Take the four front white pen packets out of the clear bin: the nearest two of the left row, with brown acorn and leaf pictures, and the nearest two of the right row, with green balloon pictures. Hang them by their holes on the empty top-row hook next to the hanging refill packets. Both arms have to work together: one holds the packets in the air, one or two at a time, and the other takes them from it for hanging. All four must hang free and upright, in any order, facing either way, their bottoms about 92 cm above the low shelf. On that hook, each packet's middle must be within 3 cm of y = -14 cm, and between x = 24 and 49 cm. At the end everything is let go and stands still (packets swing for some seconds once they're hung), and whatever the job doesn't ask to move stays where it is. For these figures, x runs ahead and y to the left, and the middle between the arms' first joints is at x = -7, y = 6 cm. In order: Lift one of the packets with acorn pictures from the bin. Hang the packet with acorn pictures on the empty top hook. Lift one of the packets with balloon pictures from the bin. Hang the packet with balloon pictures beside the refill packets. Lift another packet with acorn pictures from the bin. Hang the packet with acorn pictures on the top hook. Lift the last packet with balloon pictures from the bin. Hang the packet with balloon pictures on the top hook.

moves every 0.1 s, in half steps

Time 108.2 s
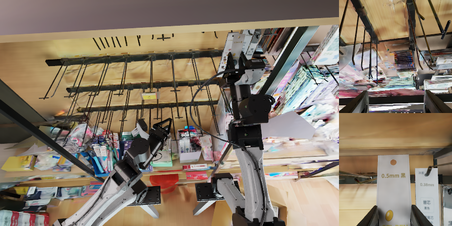C555 R548588367494453588600499507033 L497653344551507585515401500054

R504494498
hold
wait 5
R501504508498502500500
R501508516496502500500
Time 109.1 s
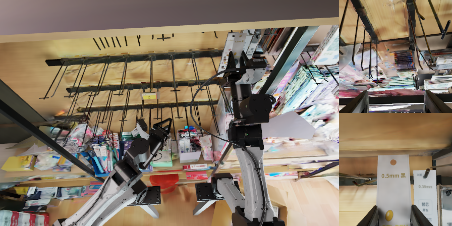C555 R549588367494453588600499506033 L497653344551507585515401500054

R501512520494502500500
R498514522494502500500
R499512516
R499510512496500500500
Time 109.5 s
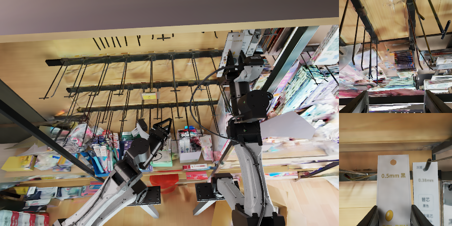C555 R549590371495456590600500505033 L497653344551507585515401500054

R497508510
R495510512496500498500
R495510512
R497510512496498498500
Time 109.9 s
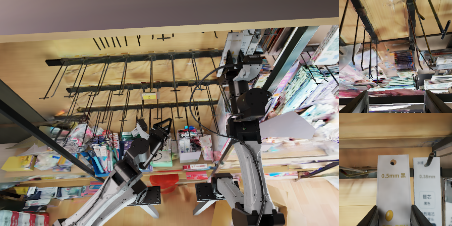C555 R549591372496458590600500505033 L497653344551507585515401500054

R495510512496498498500
R495512514496498498500
R495512514494500500500
R497512514
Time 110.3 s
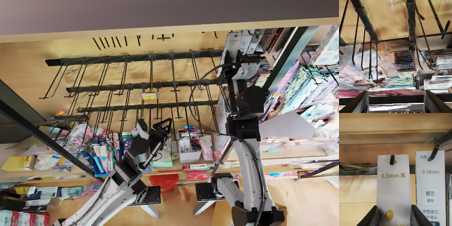C555 R549593375495459591600500505033 L497653344551507585515401500054

R497512512
R497512512496500500500
R497510510
R497510510
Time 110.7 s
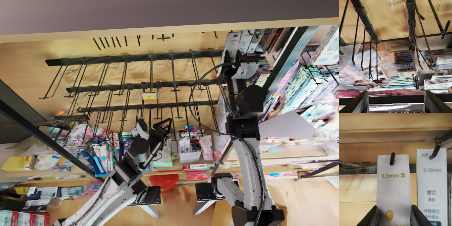C555 R548594376494460592600500506033 L497653344551507585515401500054

R500508506
R500506504
R500506504
R500506504
